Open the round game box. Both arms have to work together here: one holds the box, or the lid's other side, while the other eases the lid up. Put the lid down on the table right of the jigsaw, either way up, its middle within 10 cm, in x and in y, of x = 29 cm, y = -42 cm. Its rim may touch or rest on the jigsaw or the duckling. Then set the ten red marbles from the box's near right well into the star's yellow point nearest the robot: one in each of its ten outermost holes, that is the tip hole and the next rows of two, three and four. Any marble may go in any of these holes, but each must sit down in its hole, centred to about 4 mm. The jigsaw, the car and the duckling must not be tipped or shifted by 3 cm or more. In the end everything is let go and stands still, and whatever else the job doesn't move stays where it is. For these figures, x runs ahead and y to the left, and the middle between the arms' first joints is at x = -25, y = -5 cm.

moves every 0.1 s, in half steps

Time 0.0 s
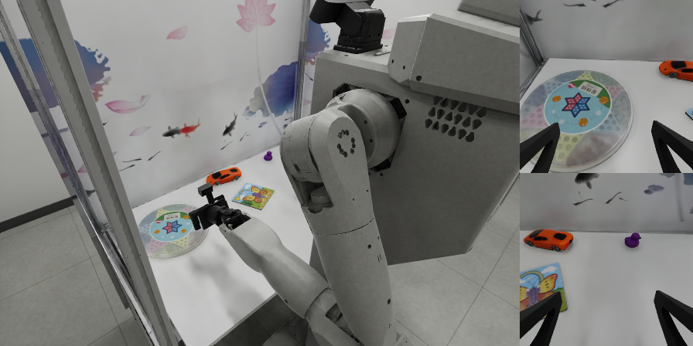C535 R540670525438535571575499566089e641659403 L446669444438536570574498567089e555659330

R478502496500490494500 L488500492500500498460
R450504490500482490500 L478502486498500496460
R416500486504466484500 L458502474498498496460
R392498484504458480500 L448500470498498496460
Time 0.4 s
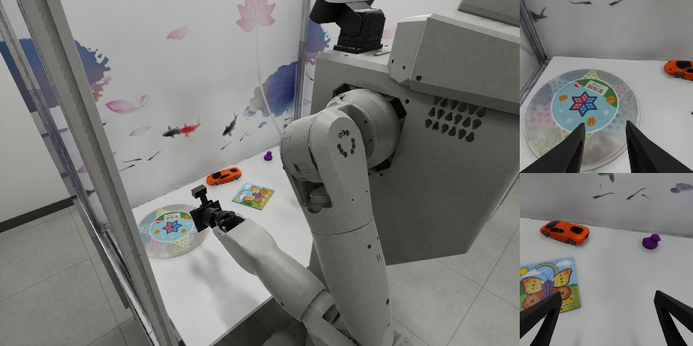C535 R529671521431541560563494577089e642661412 L441669440439537570574496567032e553660329

R386500486506454476500 L442500470498498494461e458508494
R386498492508456476500 L444504470496498494476e454508494
R386498490506454476500 L442504472498498494500
R382502488506452474500e454506666 L442506472498498494500
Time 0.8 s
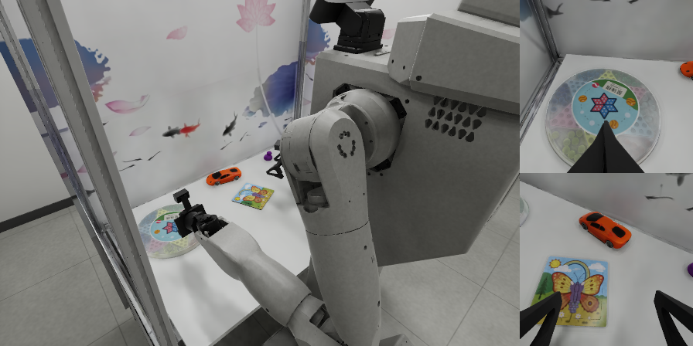C535 R511672517424550541540486591089e640665434 L431669434439540568573495568000e546661328

R372502484506448472500e438496678 L440508474498498492500
R364504482506444470500e420486690 L440508476498498492500
R352506480506440466500e399474702 L438510476498498494500
R340508476508434462500e375460714 L440514478498498494500
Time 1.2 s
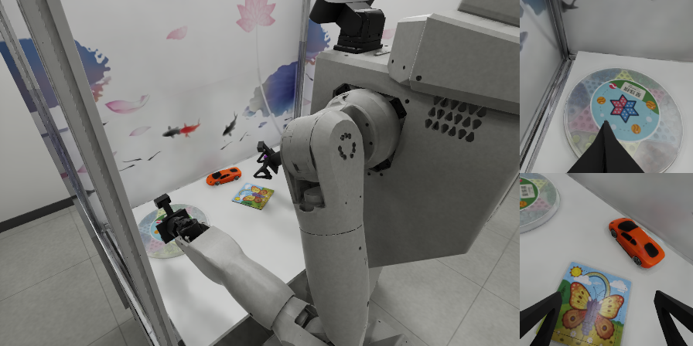C535 R492673512422559521513482598089e631664456 L417670428440544567571492570000e536662328

R326512472508428460500e349444722 L440518480496498494500
R312514468508422456500e321426728 L438518482496498494500e442502498
R300518466510414450500e293408727 L438522486498500492500e440502498
R288522461512408446500e261388723 L436526484498498494500
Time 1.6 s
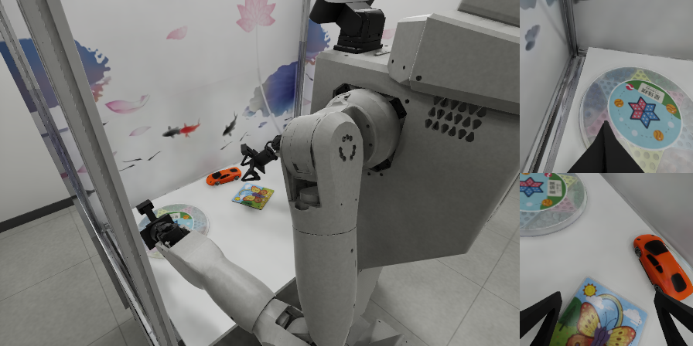C535 R477674507425566505491482598089e619662472 L405674424442548566570490570000e526663328

R276528457512402442500e229368713 L438534486496498494500
R264532455514394438500e196348697 L444540494498498492500
R254542453516388434500e166330675 L452546500498498492500
R244550445516380430500e130310643 L456552502498498492500
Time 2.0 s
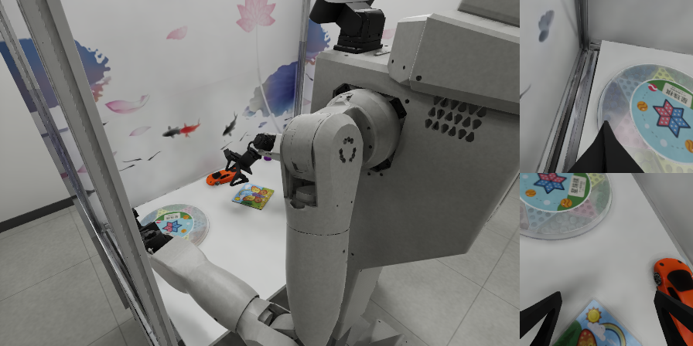C535 R463679502432573490469484594089e604657484 L395682422443552563569488572000e518663330

R254570445518378428500e118300609 L468558502498498494500e468500506
R284566459520386432500e146306589 L484538502e480498498
R292586463522382428500e122292547 L488542504498500496500
R322594476524386430500e140296519 L492544502498498494500
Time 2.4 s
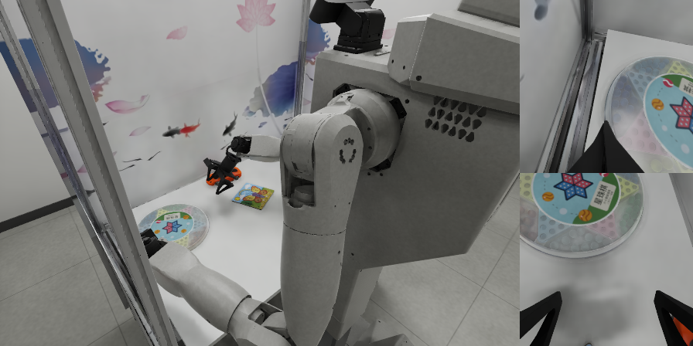C535 R446686494444579474445489583089e583649490 L391691422444554562568487572000e514663331

R352600490526392432500e156300493 L492540502
R384580502526406440500e204318485 L500524504
R412556516526422448500e254340483 L502510504
R438532528524438458500e302364482 L500504504
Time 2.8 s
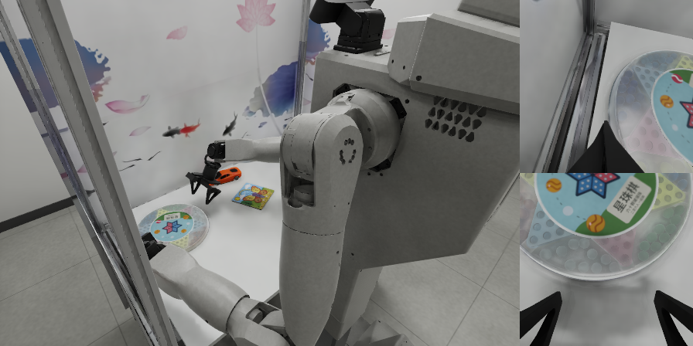C535 R434697489466587464423496564089e559638491 L390694422444555562567486573000e513663332

R456512536520454468500e350390484 L500504504
R470496536516470478500e398418488 L500504502
R480488528510486490500e442450494 L502502502
R486486514506496498500 L502504500
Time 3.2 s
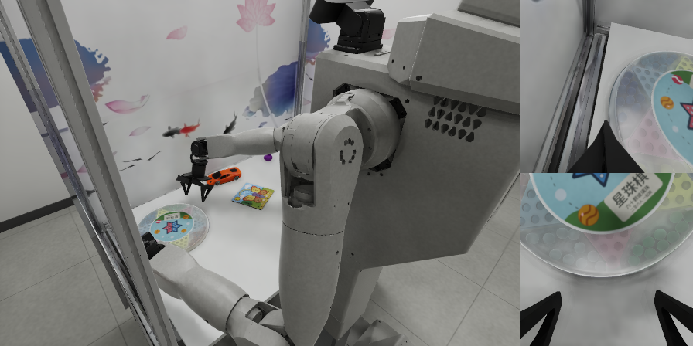C535 R429697492482592466413502550089e542626489 L390694422444555562567486573000e513663332

R500500504
R506510508
R504506506
R502504506
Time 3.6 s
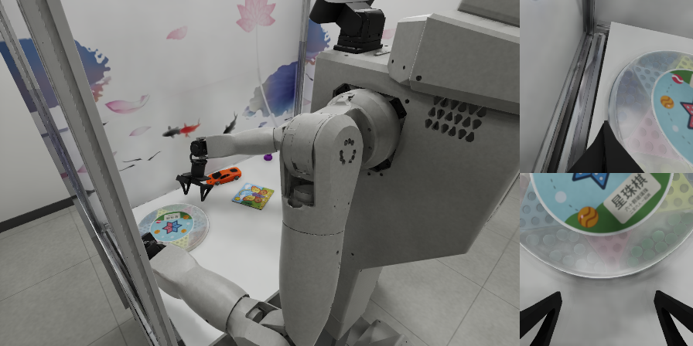C535 R428696492482592466413501550089e542626489 L390695422444555562567486573000e513664332

R500500504
hold
hold
hold
R506514500 L504514504494498490500
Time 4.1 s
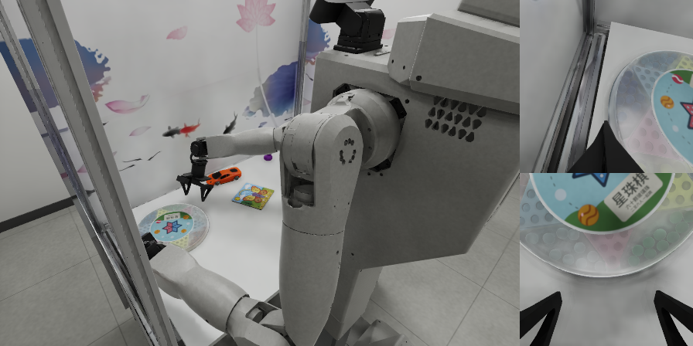C535 R428697492482592466413502550089e542626489 L390695422445556561567486573000e513664333

R510528500 L510528506486496480500
R508540500 L508536508490498484500
R506552498 L502536510
R502544494 L498536502
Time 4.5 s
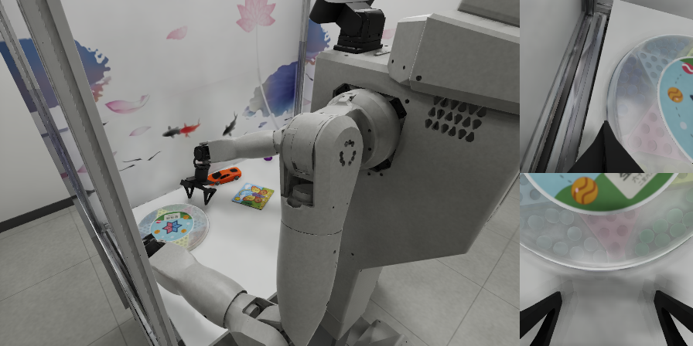C535 R431705495483593467414502551089e542627487 L391702423449564558565484575000e512664335

R496530486 L502534500e494498492
R492514482 L504520506e494496492
R490508484 L504512506
R494506488 L500504502
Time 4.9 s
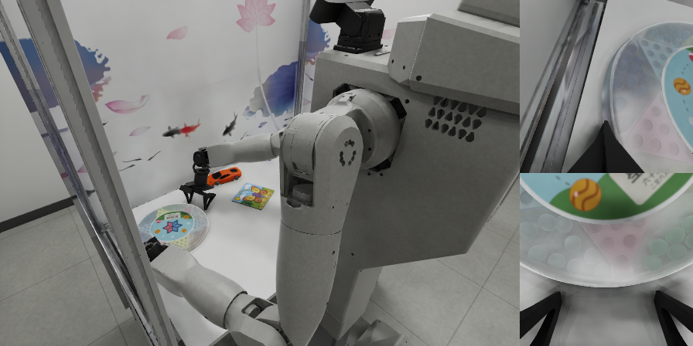C535 R430708492483593466413502550089e540627484 L393706425449564558565483574000e512664335

R494504488 L502500506
R492500486498500502500 L504498510
R490498480 L506498512502502500500
R488498476498498502500 L508498516e494498494
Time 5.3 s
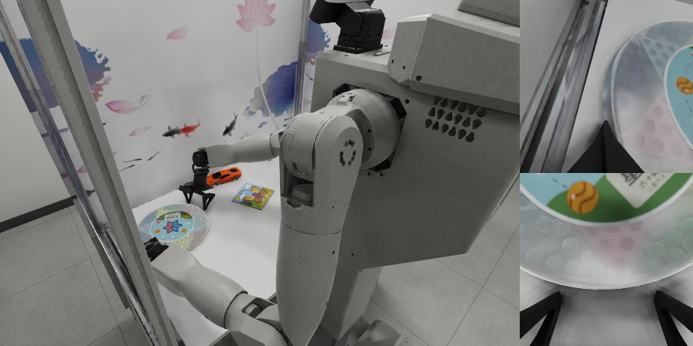C535 R429708491483593467413502550089e539627483 L393707425449564557564484575000e511664335

R488496472496496502500 L512496518504504498500
R484492464494496504500 L518496524506506496500
R482490456494494504500 L522494528508508494500
R480490450492494504500e490494494 L526496532508508494500
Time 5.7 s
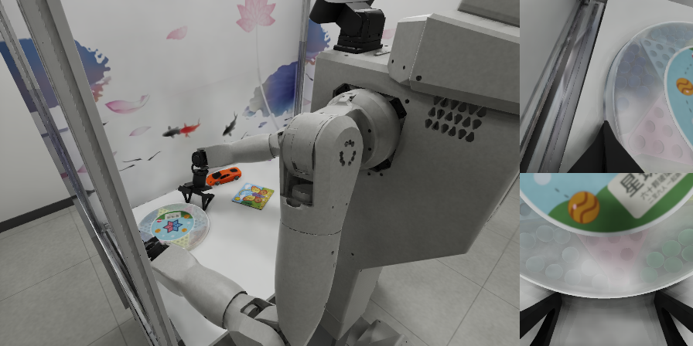C535 R428708490483592466413502549089e539627483 L393707426448563557564484575000e511664335

R476486442492492506500e488494492 L530496538510510494500
R478480446492492506500 L530490540510510494500
R480478446492494506500 L532486538510510494500e492496492
R478468444492494506500 L532476542510512492500e492496490
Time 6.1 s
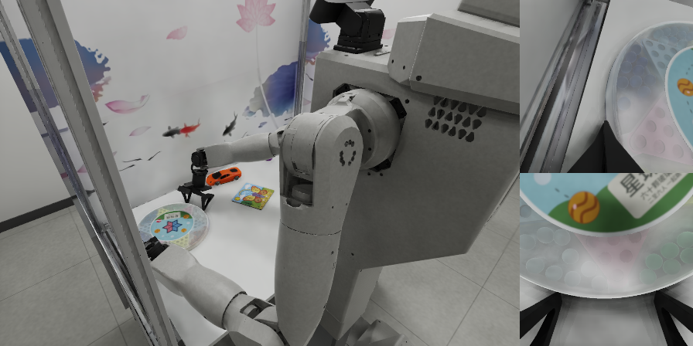C535 R428708490482593467413501549090e539626484 L392706425448564557563485576000e510664334

R476460442490492506500 L534468544510514492500
R474450438490492506500 L536458550514514494500
R474444432490490508500 L540452556516514494500
R472446426488490508500 L544456558516516492500
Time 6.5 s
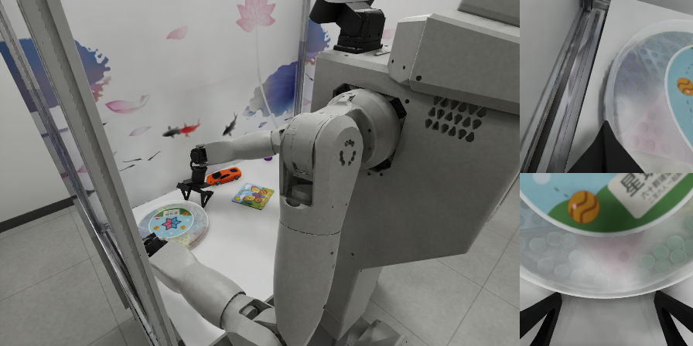C535 R428704490482593467413501549090e540626486 L392702425448564556564485576000e510663333

R472452420486488508500 L548464562518516490500e490496490
R472462420486488506500 L546476560518516490500e492496492
R472468420488490506500 L546480558516518492500
R472470420488490508500 L546484558516516492500
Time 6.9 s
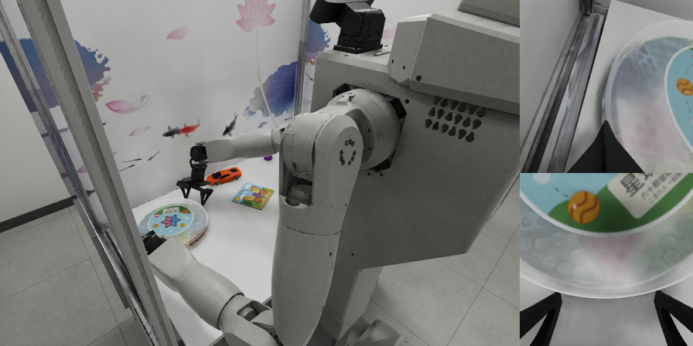C535 R428701490482593467413501549090e541625487 L392699425448564557564484576000e508662331

R472470420488490508500 L546484560516516492500
R474472420486490508500 L548484560516516492500
R474474420486490506500 L548484560516516492500
R474476420486490506500 L548484560516516492500
R474476420486490506500 L548486560516516492500
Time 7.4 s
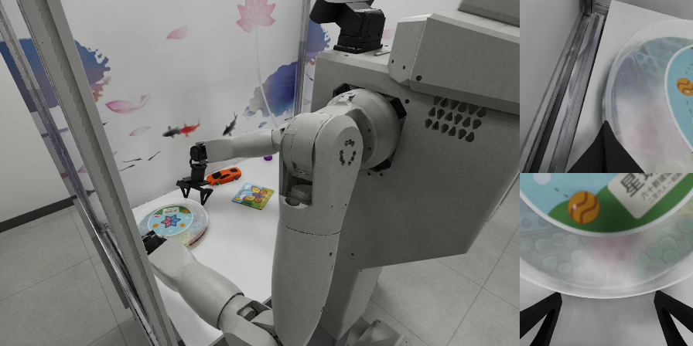C535 R428701490482593467413501549090e541625487 L392699425448564557564484576000e508662331

R474474420486490508500 L546486558516516492500
R474474420486490508500 L546486560516516492500
R474474420486490508500 L548486560516516492500
R474474420486488506500 L548486558516516492500
R474474420486488506500 L548486560516516490500
R484460430486490506500 L556472566516518490500
R496446438486492506500 L566460574518520490500
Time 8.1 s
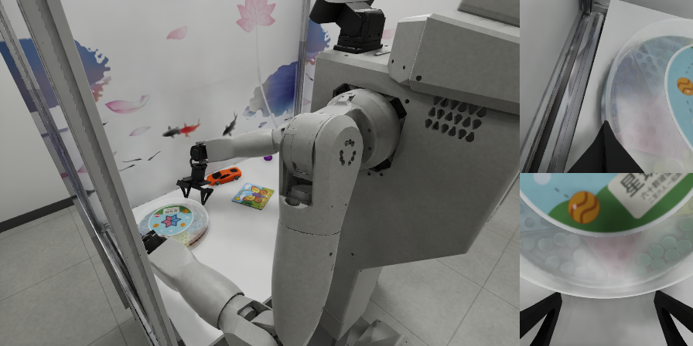C535 R429700490483593467413501549090e543626489 L393698426449565557564485575000e508662331

R514442454488494506500 L580448588520522488500
R530446466488494506500 L594450598520524486500
R546456480488494506500 L612460610520526484500e502500500
R558466492486496506500 L622466618522528482500e500500500
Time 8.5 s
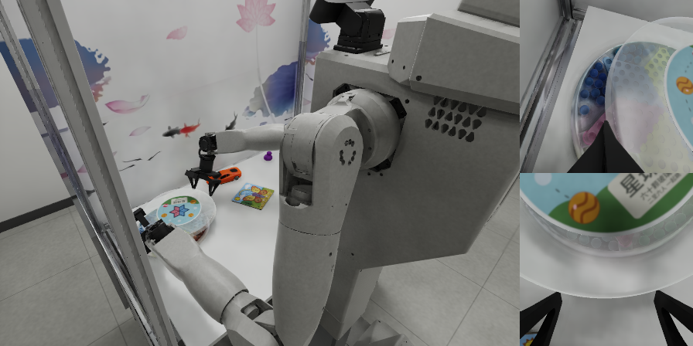C535 R438693498481593468414500551090e555628499 L402692434453565560567482572000e509663331

R570476498486498506500 L632472622522532482500
R572484498486498506500 L634476622520532482500
R574488502488498504500 L638480624520530480500
R574488506488498504500 L638476626520528478500e502506522
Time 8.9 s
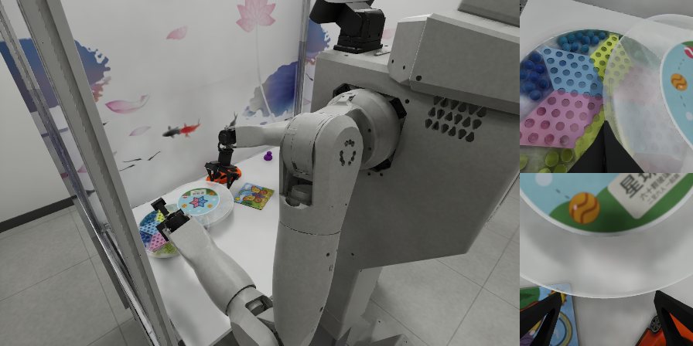C535 R457692510480593468416501554090e573630509 L417692448463566566572476565000e511663333

R570484506488498506500 L636474622520528478500e496504518
R568484506488498506500 L636470618520530480500
R566486504488498506500 L634470616520530480500
R566488506490498506500 L638472616520528478500
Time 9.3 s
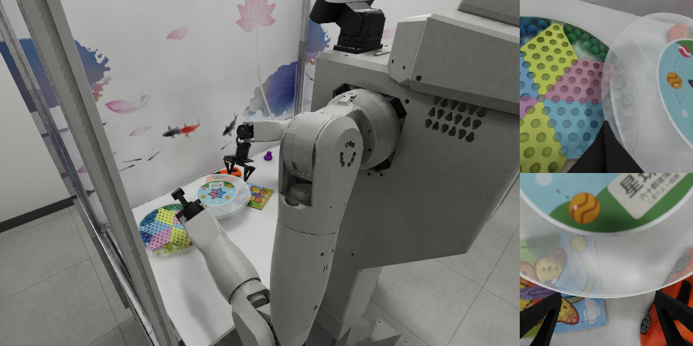C535 R472692522479593468418501557090e589630515 L431692461472566570576471558000e510664336

R568490508488498506500 L640472616518526476500e494508534
R568490510488498508500e572508504 L642472614518526476500e486506534
R564490508488498508500e570508500 L638468612518528476500
R560492506490498508500 L636468608516528476500
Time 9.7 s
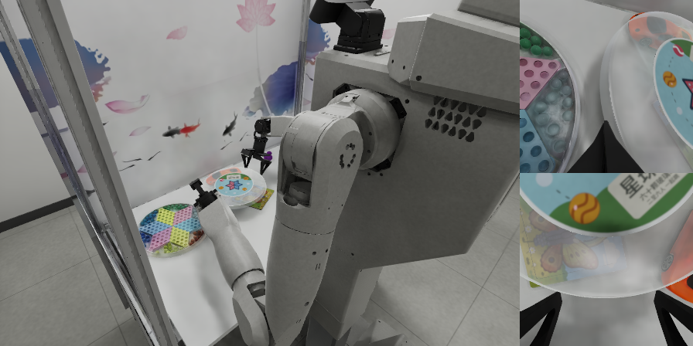C535 R493692536478592469421501561090e607628518 L449692478484566573579464550000e509666344

R562496508490498506500 L640472608516526474500e496508554
R562492512490498508500 L642468610516524474500e490506552
R558490512488498508500 L640466608516526474500
R554490510488500508500 L636464606514524474500
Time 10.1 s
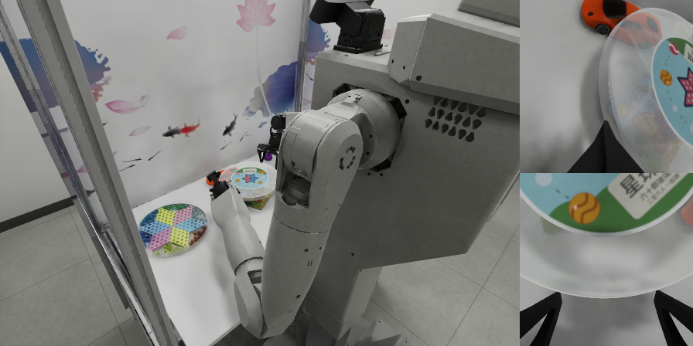C535 R509692548477592470423501563090e620626520 L463693491494567574580458544000e508667351

R552492512490498508500 L638466604514522474500
R556496516490498508500 L646464606514524472500e490502566
R556496518490500508500 L648462606512524472500e480498566
R552496516488500510500e540498490 L640458604512524472500
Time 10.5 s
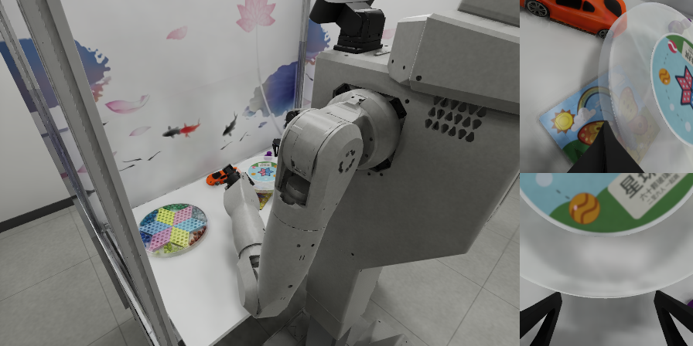C535 R530692563476593471425501566090e632621520 L481693508506567574578451538000e507667364

R544508516490500512500e530506488 L634466602512522474500
R548526516490500510500 L644482602510522472500e502494578
R546538512490500508500 L646490596508522472500e492490574
R534534510490500510500 L634484592510520472500
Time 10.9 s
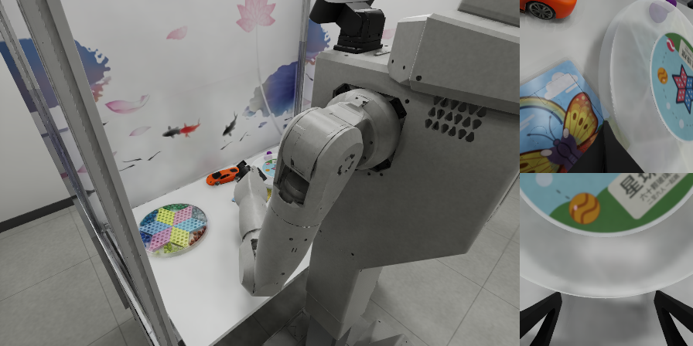C535 R548697575475593472428501569090e639620519 L497698522517568571577445534000e506667377

R510528504490500512500 L614480584512516476500
R502528498490498510500 L614482576512516476500e500488560
R488530488492496510500 L604484560512514478500e488488546
R474530478492496512500 L590484550512514478500
